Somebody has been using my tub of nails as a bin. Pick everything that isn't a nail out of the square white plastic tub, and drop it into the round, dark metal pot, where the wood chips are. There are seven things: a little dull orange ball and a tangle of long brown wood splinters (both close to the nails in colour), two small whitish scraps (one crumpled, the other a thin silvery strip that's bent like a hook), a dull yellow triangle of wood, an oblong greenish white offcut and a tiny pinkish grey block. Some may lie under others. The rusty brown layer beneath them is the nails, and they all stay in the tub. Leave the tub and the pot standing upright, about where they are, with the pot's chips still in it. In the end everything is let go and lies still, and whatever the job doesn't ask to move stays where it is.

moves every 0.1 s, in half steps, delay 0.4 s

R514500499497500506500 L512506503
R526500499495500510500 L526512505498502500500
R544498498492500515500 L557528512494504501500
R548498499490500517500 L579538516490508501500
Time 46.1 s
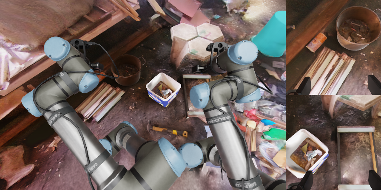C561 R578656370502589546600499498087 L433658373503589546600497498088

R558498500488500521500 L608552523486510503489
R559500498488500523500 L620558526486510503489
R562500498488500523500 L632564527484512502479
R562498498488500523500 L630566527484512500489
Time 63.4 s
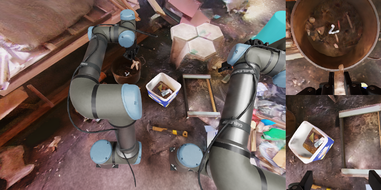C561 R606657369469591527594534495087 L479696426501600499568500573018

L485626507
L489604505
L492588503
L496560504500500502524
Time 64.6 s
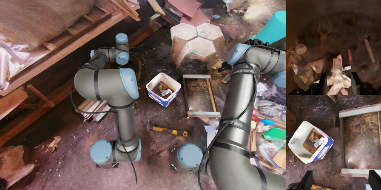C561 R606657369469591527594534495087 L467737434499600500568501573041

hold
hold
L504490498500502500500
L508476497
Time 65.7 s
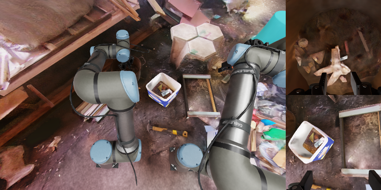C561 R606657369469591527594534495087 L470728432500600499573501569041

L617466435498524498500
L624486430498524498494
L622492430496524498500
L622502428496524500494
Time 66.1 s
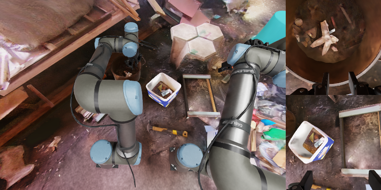C561 R606657369469591527594534495087 L486712423500600497581502559034

L622506430498522498500
L613528433498520498500
L607546436498518498500
L579570450498514500500
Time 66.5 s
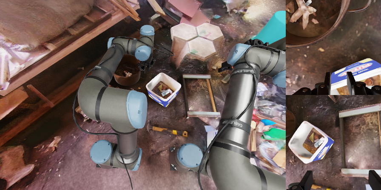C561 R606657369469591527594534495087 L508709411501600495589502546028

L558582462498512500500
L528580479500506500500
L518568486
L505548492
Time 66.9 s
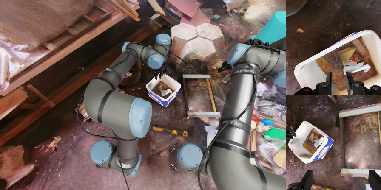C561 R606657369469591527594534495087 L529715399501600494594501534025

L502532496
L500514500
L500506500
hold
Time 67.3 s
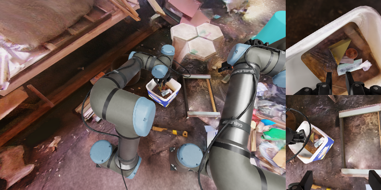C561 R606657369469591527594534495087 L534729395501600494595501530025

hold
hold
hold
L500508500
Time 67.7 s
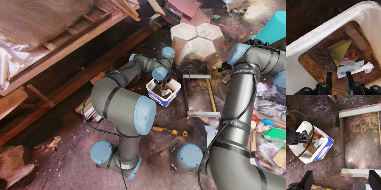C561 R606657369469591527594534495087 L535732395501600494595501530025

L502518500
L502534498
L502542496
L502544496
L502542496
L500536498
L500532498
L500526498
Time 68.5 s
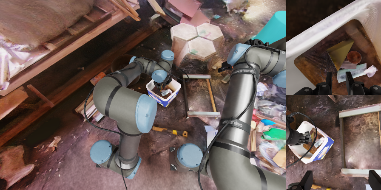C561 R606657369469591527594534495087 L535737394501600494595501530025

L500522498
L500516498
L500510500
L500506500498500500490
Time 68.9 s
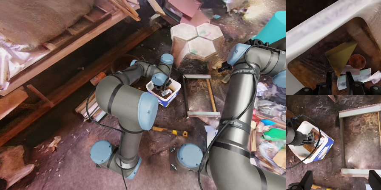C561 R606657369469591527594534495087 L535744394501600494595501530025

L500502500498500500490
L500502498498500500491
hold
hold
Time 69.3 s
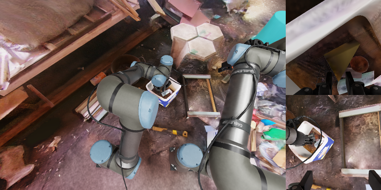C561 R606657369469591527594534495087 L535746394501600494595501530025

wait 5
L500500502500500500485
L500500502500500500485
L500498502502500500485
L500498500502500500487
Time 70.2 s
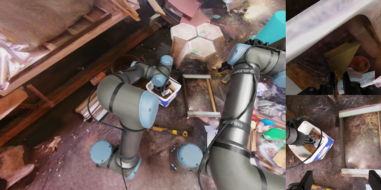C561 R606657369469591527594534495087 L535747393501600493595502530015

L500492500500500500487
L500484500500500500487
L500466502
L500454504
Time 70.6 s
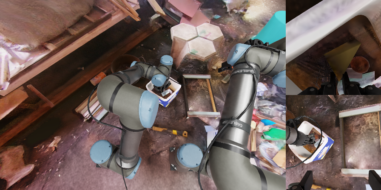C561 R606657369469591527594534495087 L535747394501600493595501530013

L499436506
L499428508
L499408510
L497398508
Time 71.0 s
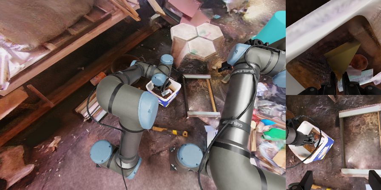C561 R606657369469591527594534495087 L535743394501600493595502530013

L497398508
L497408508
L499436506
L500454504
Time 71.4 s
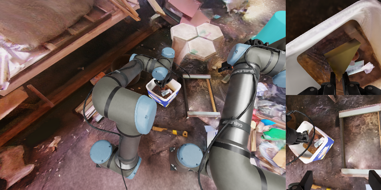C561 R606657369469591527594534495087 L535730395501600493595502530013

L500480502
L500488502
hold
hold
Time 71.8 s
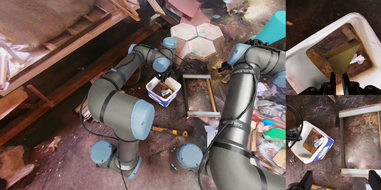C561 R606657369469591527594534495087 L535715396501600493595502530013

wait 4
L489498507
L479496514
L453490531502500500490
L436488542
L408486559504500500490
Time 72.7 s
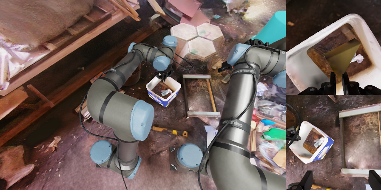C561 R606657369469591527594534495087 L535713396501600493595501530013

L395488568
L384492575
L384498577502500500490
L384504575504500500490
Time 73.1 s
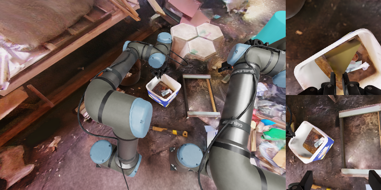C561 R606657369469591527594534495087 L526711402501600494595501530013

L384504577
L384510577504500502490
L386520577
L395548570
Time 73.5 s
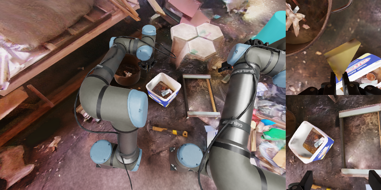C561 R606657369469591527594534495087 L505710415501600496595501530013

L403572565502500500490
L429596545
L449604531
L472596515
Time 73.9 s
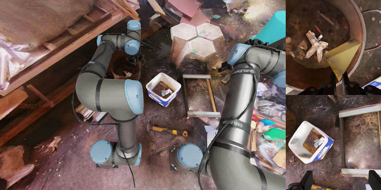C561 R606657369469591527594534495087 L484712429500600499595501530013

L481584510
L494558503500500500524
L496542502500500500524
L498520498500500500524
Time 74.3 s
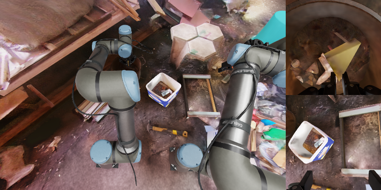C561 R606657369469591527594534495087 L471727438499600500595500530013

L498514498498500500514
L500506498
L500504498
L500504498
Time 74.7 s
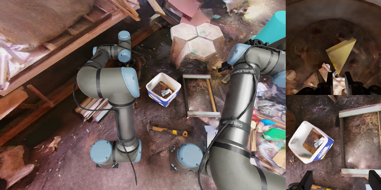C561 R606657369469591527594534495087 L469736439499600501595500531028

L500504498
L500504498
hold
hold
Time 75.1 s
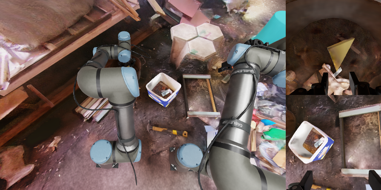C561 R606657369469591527594534495087 L469737439499600500595500531036

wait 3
L504488498
L507478495502502500500
L517446490506504501500
L525424486508506501500
L545402474510508501500
L558394464510508501500
L579400450512510501500
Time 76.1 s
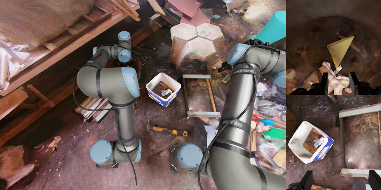C561 R606657369469591527594534495087 L470736438499600500595501530036

L590416441512510501500
L605446432512510501500
L610460429514510501500
L614482425512510501500
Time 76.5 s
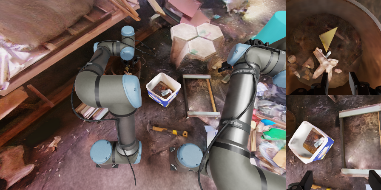C561 R606657369469591527594534495087 L478719433499600506597499525036

L614488425514512501500
L616496425512510501500
L616494425514510501500
L616500427512510503500
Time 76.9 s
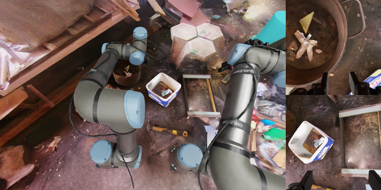C561 R606657369469591527594534495087 L497710420499599513598499519036

L616506427512510503500
L606536440510508503500
L599562452510506501500
L570584479506506501500
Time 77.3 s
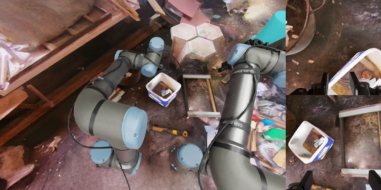C561 R606657369469591527594534495087 L518709407499598520599499512036

L547586495504504500500
L521578510
L513566511
L505544511
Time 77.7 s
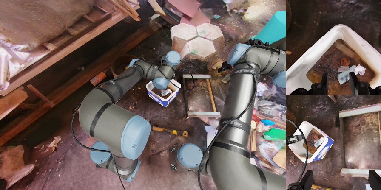C561 R606657369469591527594534495087 L537717396499596526600500507036

L501530508
L500512504
L500504504
hold
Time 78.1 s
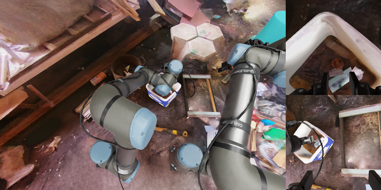C561 R606657369469591527594534495087 L541731397499596527600500506036

hold
hold
L502506504
L501514506
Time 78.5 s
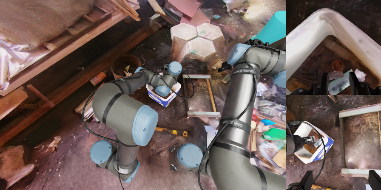C561 R606657369469591527594534495087 L541733398499596527600500506036

L501530510
L501540510
L501544512
L501540510
L499534510
L499530508
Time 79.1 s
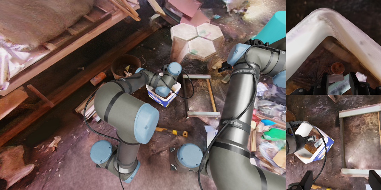C561 R606657369469591527594534495087 L541737399499596528600500506036

L499524506
L500520504
L500514502
L500510502
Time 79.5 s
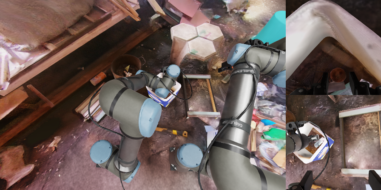C561 R606657369469591527594534495087 L541744401499596528600500506036

L500504502500500500490
L500502500500500500490
L500500500500500500464
L500500500500500500473
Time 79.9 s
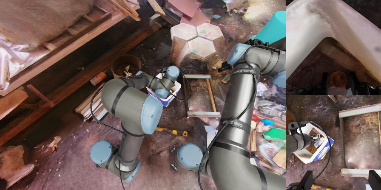C561 R606657369469591527594534495087 L541747402499596528600500506036

L500500500500500500473
L500498500500500500473
L500492498
L500484496
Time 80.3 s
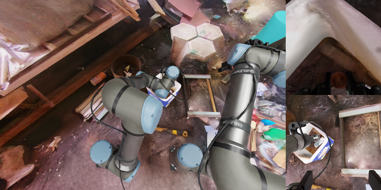C561 R606657369469591527594534495087 L541747402499596527600500506027

L501466490
L501452488
L502434482
L502422480
L503404474
L503394472
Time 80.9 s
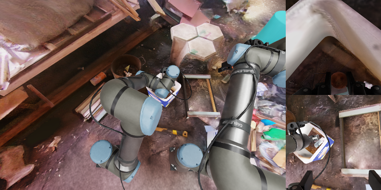C561 R606657369469591527594534495087 L541744401499596527600500506027

L503396472
L502404476
L502430482
L501450488
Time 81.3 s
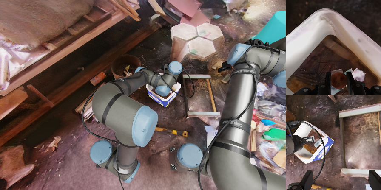C561 R606657369469591527594534495087 L541730397499596527600500506027

L501476494
L500488498
L500496500
hold
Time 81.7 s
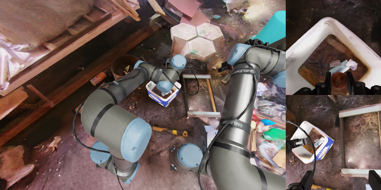C561 R606657369469591527594534495087 L541715393499596527600500506027

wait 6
L489498505
L479496512496500500490
L451492527492500499490
L434490538490500499490
L406488555490500499490
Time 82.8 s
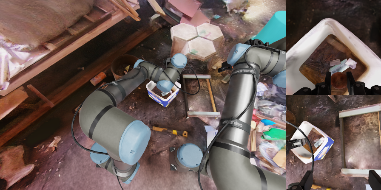C561 R606657369469591527594534495087 L541713392499596527600500506027

L393488564490500501490
L380492570488500501490
L381496568488500499490
L381502568488500499490
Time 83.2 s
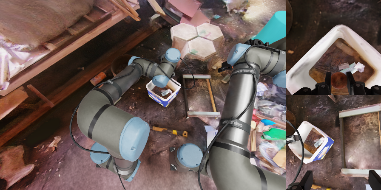C561 R606657369469591527594534495087 L532711398499597523600500506027

L381504568488500499490
L380504570486500501490
L378504570486500499490
L381514568488500499490
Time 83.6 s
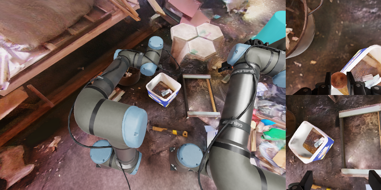C561 R606657369469591527594534495087 L511710410499599516600500506027

L381524566488500499490
L394554560490500501490
L402576557490500501490
L430600539492500499490
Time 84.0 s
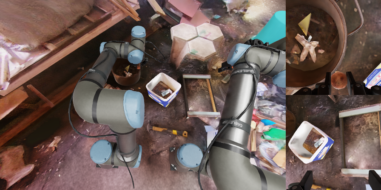C561 R606657369469591527594534495087 L489710423499600509600500506027

L449604529492500499490
L472594515
L481582508
L490558503500500500524
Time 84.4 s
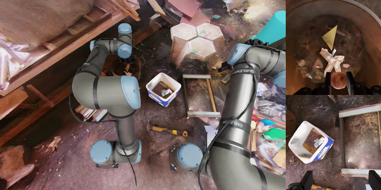C561 R606657369469591527594534495087 L470719434499600503600501506027

L494542501500500500524
L496520500500500500524
L496512500498500500517
L498506498
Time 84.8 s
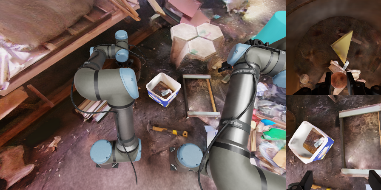C561 R606657369469591527594534495087 L465735437500600500600500506027

L498504498
L498504498
L498504498
hold
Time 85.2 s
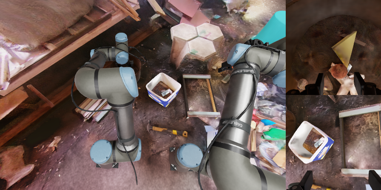C561 R606657369469591527594534495087 L465738437500600501600500506050

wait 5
L504488498
L508476497502498500500
L519444492504494500500
L525420488504490500500
L545398474504486500500
